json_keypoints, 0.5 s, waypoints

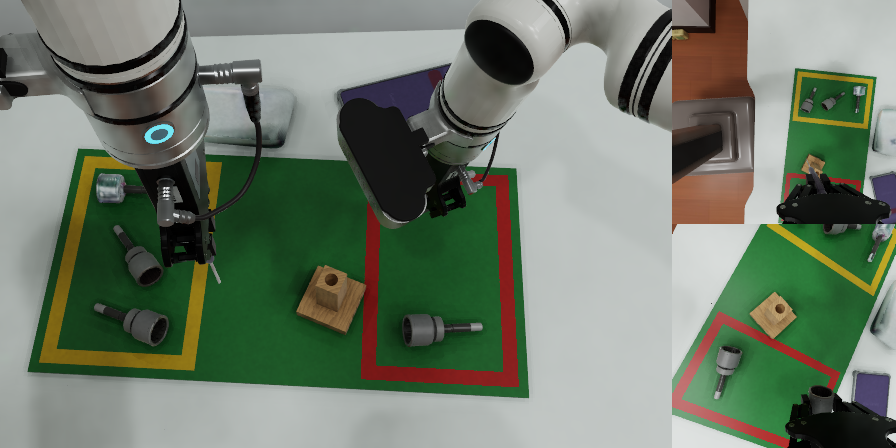R 444 -121 92, 17 7 -98, 92 35 19, 30. L 314 68 304, 0 0 -100, 100 0 0, 10. Camera 100 -4 763, 42 -4 -91, -9 -100 0
{"right": {"points": [423.6, -128.8, 210.0, 421.2, -129.5, 87.4, 467.5, -112.0, 96.7]}, "left": {"points": [313.8, 68.4, 424.5, 329.1, 68.1, 304.5, 298.8, 68.0, 304.5]}}

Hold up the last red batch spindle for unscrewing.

{"right": {"points": [427.8, -129.8, 209.4, 440.8, -126.9, 89.7, 459.1, -119.8, 93.5]}, "left": {"points": [313.1, 67.9, 423.1, 322.8, 67.8, 303.1, 302.8, 68.7, 303.1]}}
